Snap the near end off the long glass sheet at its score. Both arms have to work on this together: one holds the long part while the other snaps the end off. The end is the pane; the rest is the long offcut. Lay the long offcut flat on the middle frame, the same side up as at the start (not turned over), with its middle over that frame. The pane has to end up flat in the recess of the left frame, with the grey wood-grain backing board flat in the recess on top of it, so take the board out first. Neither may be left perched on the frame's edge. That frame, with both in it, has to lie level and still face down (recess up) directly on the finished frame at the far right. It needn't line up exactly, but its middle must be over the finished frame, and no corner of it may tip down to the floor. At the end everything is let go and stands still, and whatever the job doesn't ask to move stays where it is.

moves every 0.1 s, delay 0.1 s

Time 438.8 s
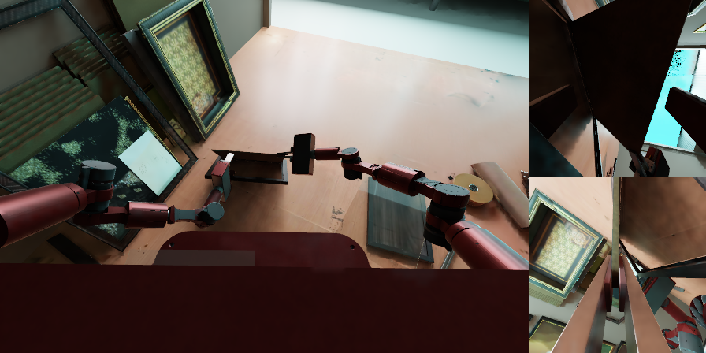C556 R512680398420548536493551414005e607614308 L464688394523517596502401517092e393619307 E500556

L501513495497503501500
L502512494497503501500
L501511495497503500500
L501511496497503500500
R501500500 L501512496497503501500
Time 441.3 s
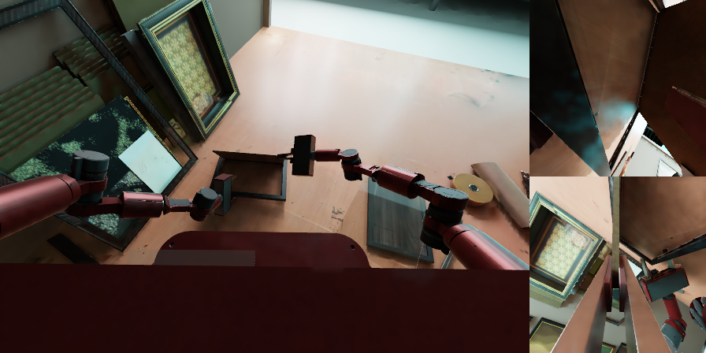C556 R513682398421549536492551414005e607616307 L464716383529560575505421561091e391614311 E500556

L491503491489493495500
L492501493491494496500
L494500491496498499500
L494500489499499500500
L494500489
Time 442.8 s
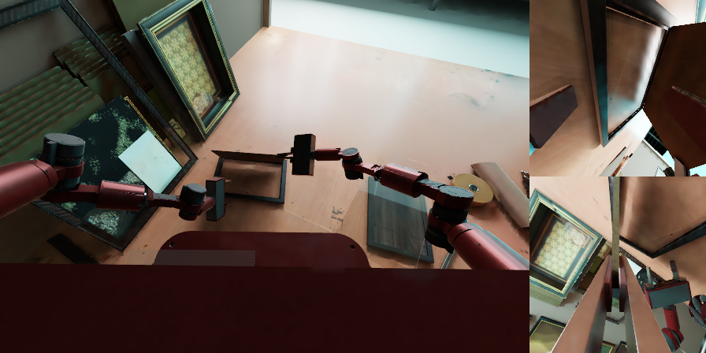C556 R513679397420549536493551414005e610615308 L459710371527569567502430572091e381605316 E500556

R500497500 L500493499501501501500
R500497499 L500494499
R500497499 L500495499500501501500
R501498500e500503498 L500495499500501502500
Re499503497 L500496499e496502498
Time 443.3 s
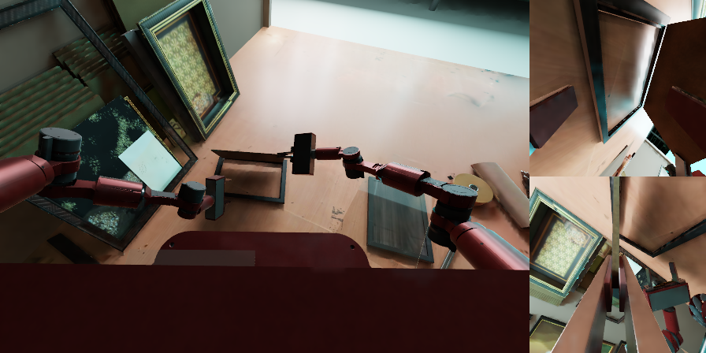C556 R513677397420549536492551414005e611614308 L459706370526569567505430571091e380602317 E500556

R500498499502500500497 Le495505496
R499496498504500500497
R500496499504500500497
R500497499503500500497
R500497499503500500497
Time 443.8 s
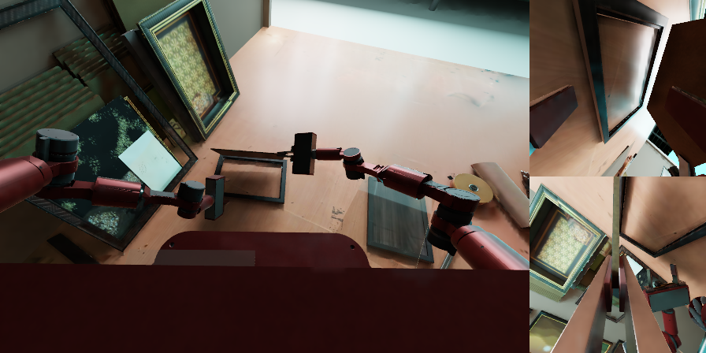C556 R513676397420547538493555417005e613616306 L459706370526570567506430571091e379603317 E500556

R500497499504500500497
R500497498504500500497
R500497500507500499497
R500497501511500499497 Le496504496
R500497501511500499497 Le496505496
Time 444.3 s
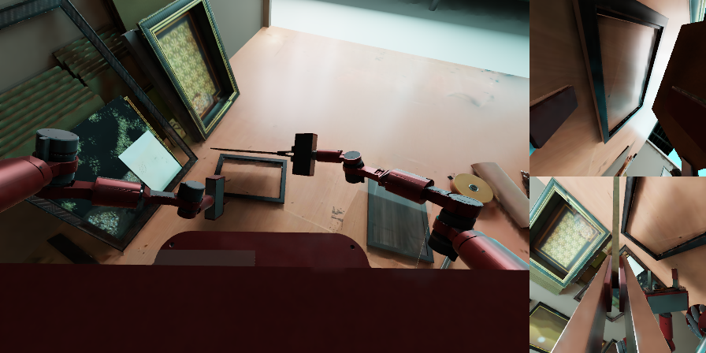C556 R513674397421543543494565424005e614619303 L459706370526570567506430571091e379603317 E500556

R501499501512501499497
R500499502513500499497
R499499501510500500497
R499500500504500500497
R499500499
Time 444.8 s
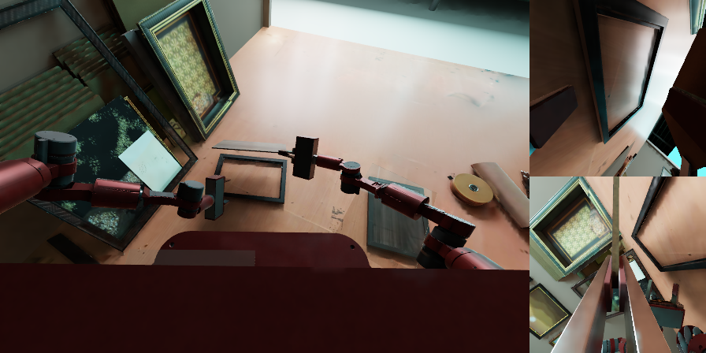C556 R514674398422535552495580440005e612627295 L459706370526570567506430571091e378604316 E500556

hold
hold
hold
R502499499e502501498
R510498497502499500497e510500497
R520497493504498500497e522498495
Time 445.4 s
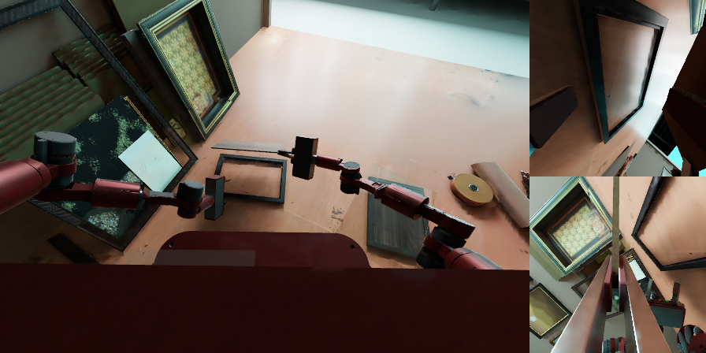C556 R514673398422534552496580440005e614627295 L459706370526570567506430571091e378604316 E500556

R530495489504497499497e532496492
R538493484505495498497e541493489
R545492478506494498497e548490485
R552490472507495499497e555486480
R556487466507494499497e559481475
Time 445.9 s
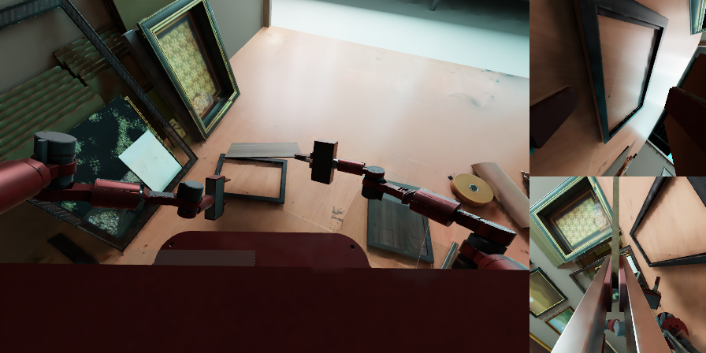C556 R532669388418530548503586450005e634623288 L459706370526570567506430571091e378604316 E500556

R558484460506494500497e560476471
R559482453507495500497e561471465
R560477449507496500497e560465460
R559473446506497501497e557459456
R557469444505499502497e552454453
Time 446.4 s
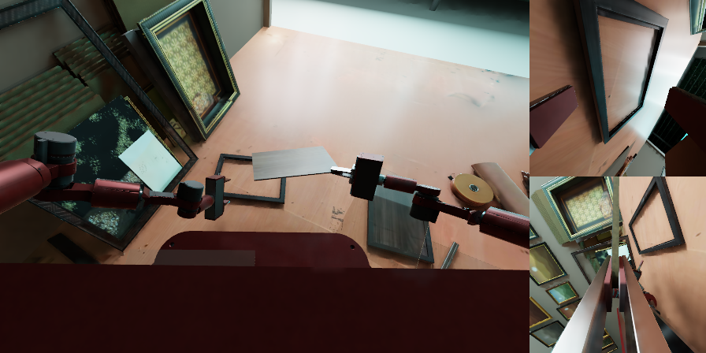C556 R562659363413524543508593463005e665608270 L459706370526570567506430571091e378604316 E500556

R553465445505501502497e546450450
R550462447505503502497e539447449
R546460450505505502497e531445449
R542459455504507502497e524445450
R536459460504508502497e517446453
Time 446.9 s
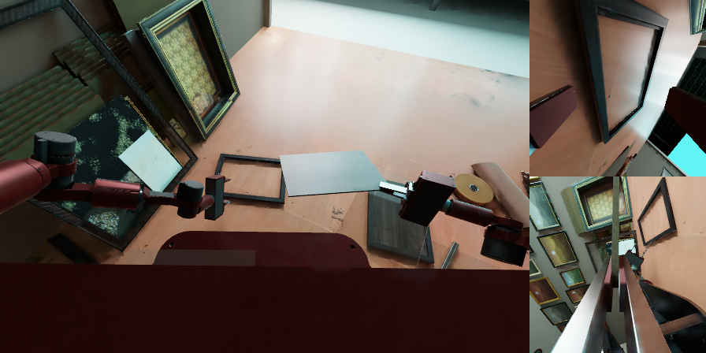C556 R588638334414516548503596474005e686582244 L459706370526570567506430571091e378604316 E500556

R532460465504509501497e510448456
R528462471503510500497e505451460
R524467476502510500497e501456465
R519471481502509500497e498463471
R515477486502508500497e497471477
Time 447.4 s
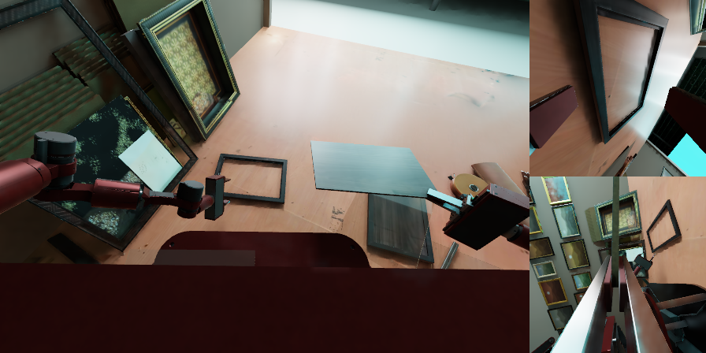C556 R602620318422511562498598480005e691558223 L459706370526570567506430571091e378604316 E500556

R511483490502506500497e497479484
R506490495501503500497e498488491
R502496498e499495496
hold
hold
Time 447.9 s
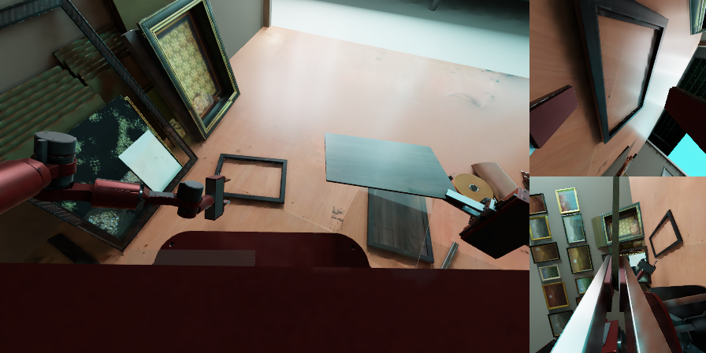C556 R606613313428510569497598483005e689549216 L459706370526570567506430571091e378604316 E500556

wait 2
L501499502501501499500e499500500
L503495506503503499500e498498500
L506490511505505499500e497497501
L510486515507508498500e496495502
L512482518508511497500e495494502
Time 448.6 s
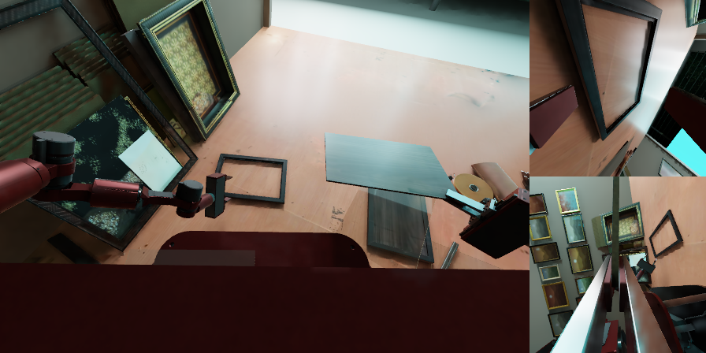C556 R606613313428509569497598483005e689549216 L462703373531565569508426566091e377604316 E500556

L514479519509513498500e494492502
L515478517511515499500e494492503
L515477514511518499500e493491503
L514479510510520501500e492490503
L511482506510521504500e492489503
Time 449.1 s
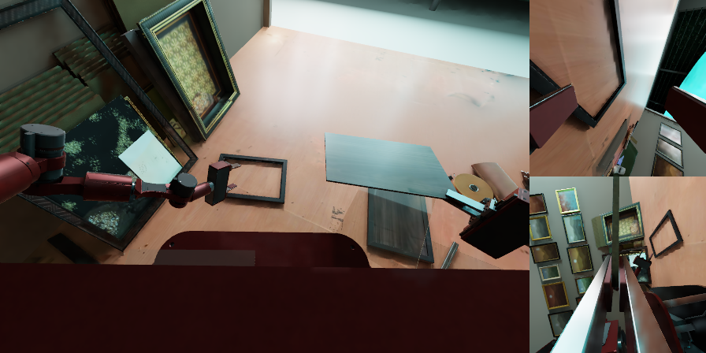C556 R606613313428509569497598483005e689549216 L470691381554551567522414547091e374599317 E500556

L508487501509521506500e492489502
L503493497508522508500e492489502
L496499494507522511500e491488502
L488505493507521514500e491488502
L481509494505520516500e491488502
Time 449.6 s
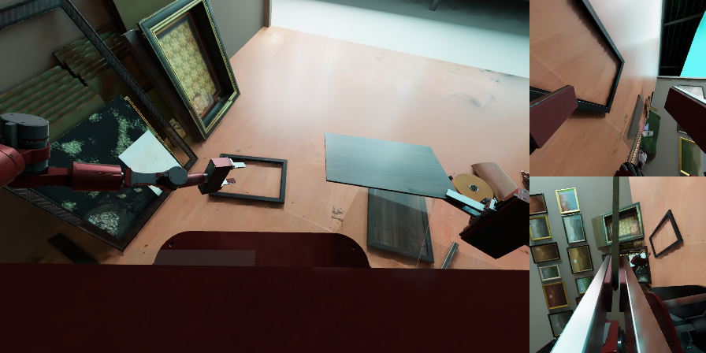C556 R606613313428509569497598483005e689549216 L472687380570550551546414521091e369594318 E500556

L474514495504519518500e492488502
L467515498503516518500e491491500
L461516500504514519500e491491500
L458516502503511519500e492491500
L457513505503510519500e494491501
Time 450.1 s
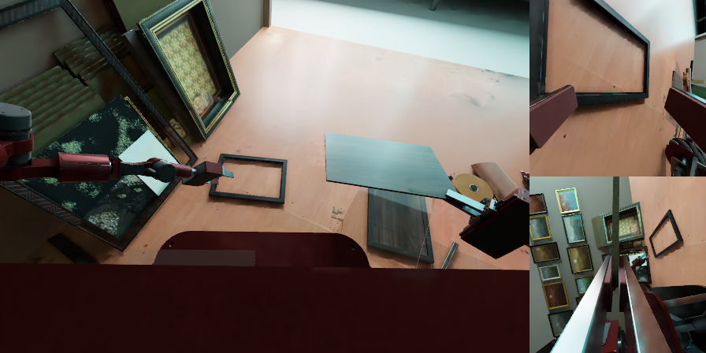C556 R606613313428509569497598483005e689549216 L454696378562572531577437492091e365588319 E500556

L458510507503508517500e494492500
L462507508502505515500e495493500
L469504507502504512500e496494500
L477502506502503509500e497496500
L486501503501501505500e499497500
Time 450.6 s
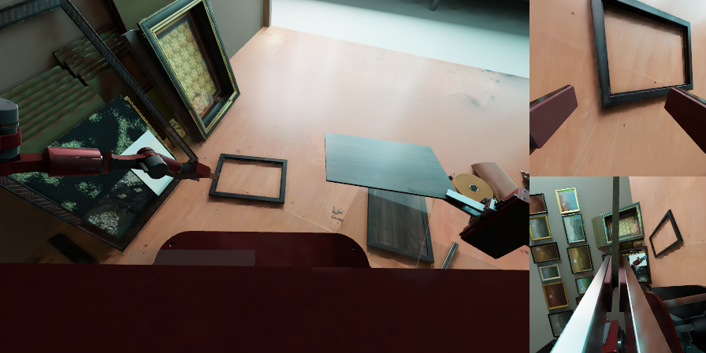C556 R606613313428509569497598483005e689549216 L434701381543586529590461480091e362584319 E500556

L495500501e500499500
hold
hold
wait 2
L501502501e503502500
L502506505501500503500e508506501
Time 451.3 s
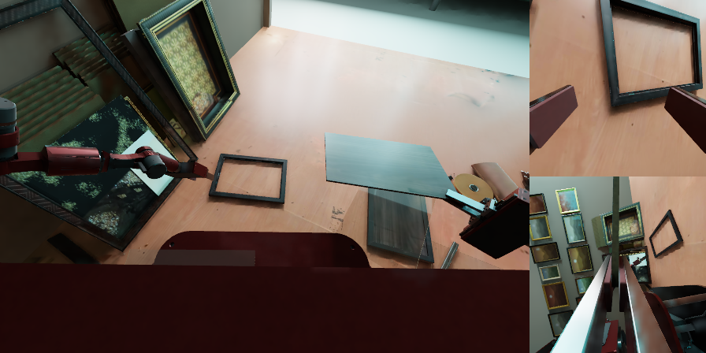C556 R606613313428509569497598483005e689549216 L431701382540587529591465479091e362584320 E500556

L503511510502499506500e515511502
L506516512503499507500e521516502
L508519514504499508500e526520502
L509520516505498510500e530522501
L510519517506497510500e532523499
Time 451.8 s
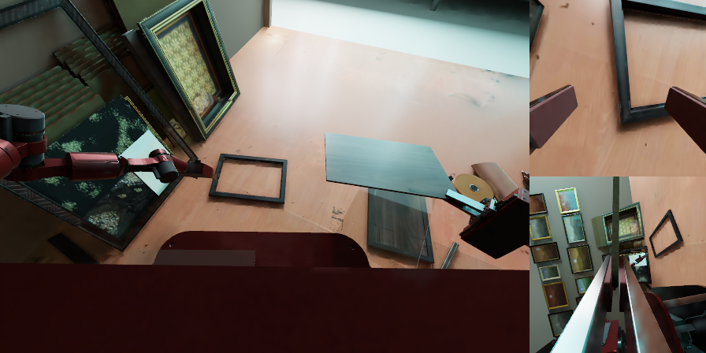C556 R606613313428509569497598483005e689549216 L432709389528589535596478481091e371591320 E500556

L511516516507497509500e532523497
L511513514507496509500e531521496
L512510512507496508500e529519495
L511507509506497506500e524516495
L509504506505498504500e518511495
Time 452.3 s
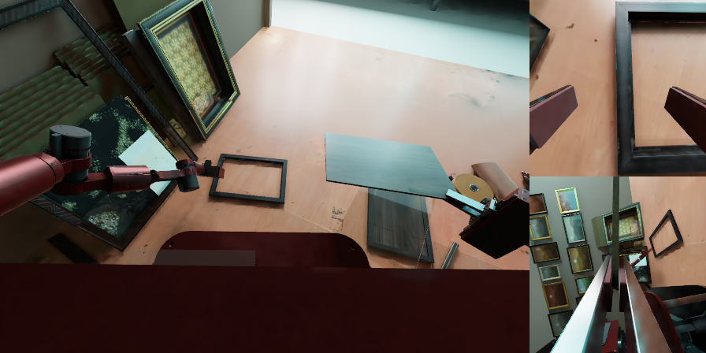C556 R606613313428509569497598483005e689549216 L436716397511587547599495486091e387602319 E500556

L506502503503499502500e510506497
L502501500e504502499
hold
hold
hold
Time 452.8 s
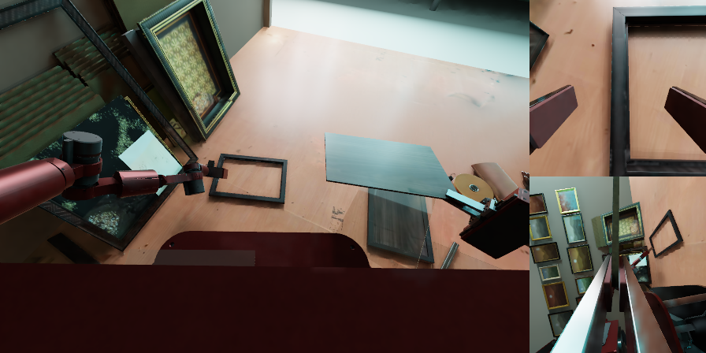C556 R606613313428509569497598483005e689549216 L439717399507585552599499488091e392606317 E500556

hold
L500506500500500500460
L500512499500499500460
L501514497500499500486
L501514497
L501511499
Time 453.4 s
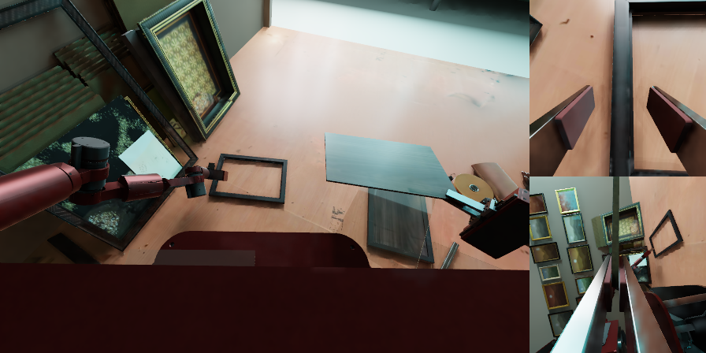C556 R606613313428509569497598483005e689549216 L438722399505585552599500489054e395608315 E500556

L501509499499500500494
L501508499499500500494
L501505499500500500460
L501501499500500500460
L500500500500500500476
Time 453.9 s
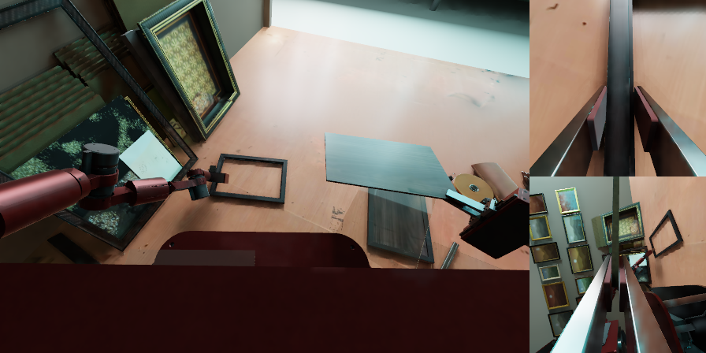C556 R606613313428509569497598483005e689549216 L439726398506586551599500489025e399611314 E500556

L500500500500500500476
L500500500500500500475
L500495500
L500489500
L500487500
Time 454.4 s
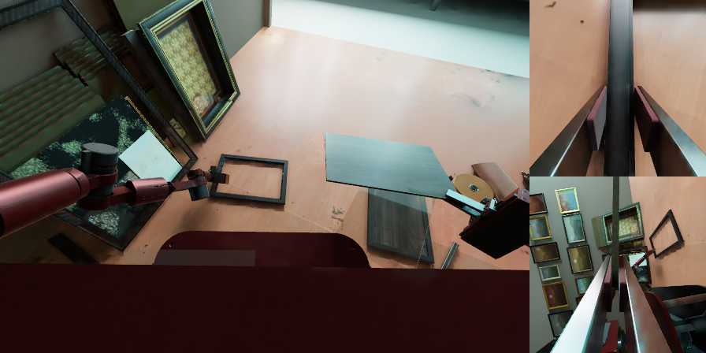C556 R606613313428509569497598483005e689549216 L440725397506586551599500489025e398610314 E500556

L499486501
L499486501
L499486501
L499485501
L499486501
